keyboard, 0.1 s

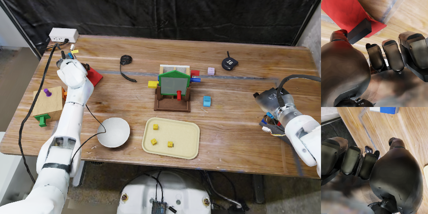R 360 661 386, 23 93 27, 11 26 -96, 35, tips 3 -135 244, 3 -179 244, 13 -139 144, 30 -147 140, 45 -146 122. L -376 819 714, 16 94 31, -89 0 46, 49, tips -44 130 241, -44 188 241, -17 145 149, 0 151 138, 18 158 128. Camera 900, 0 86 52, 100 0 0

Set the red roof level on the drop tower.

L> f2 w1 z2
